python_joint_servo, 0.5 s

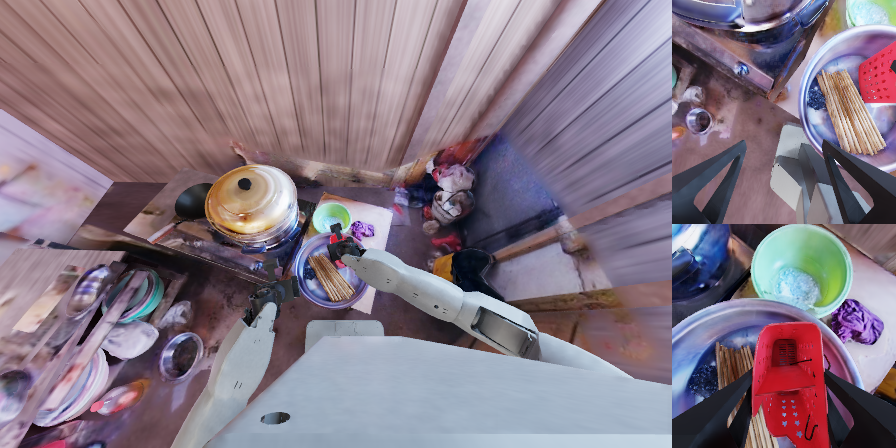R joints -20 -26 65 98 -73 -38 -53, 461 47 125, 47 18 -86, 36 -93 1, 63. L joints -38 20 -5 -134 65 54 -60, 278 251 207, 38 9 -92, 23 -97 -1, 89. Torso joints -133. Base. Head 0 62. Camera 161 59 895, 47 0 -88, 0 -100 0
right.servo_j([-0.352, -0.455, 1.133, 1.716, -1.273, -0.657, -0.932])
right.gripper.move(0.063)
left.servo_j([-0.671, 0.356, -0.083, -2.339, 1.134, 0.947, -1.043])
left.gripper.move(0.089)
torso.move(-0.133)
base.move(0.000, 0.000, 0.000)
head.move(0.000, 1.080)

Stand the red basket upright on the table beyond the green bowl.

right.servo_j([-0.259, -0.405, 0.927, 1.848, -1.252, -0.859, -1.037])
right.gripper.move(0.057)
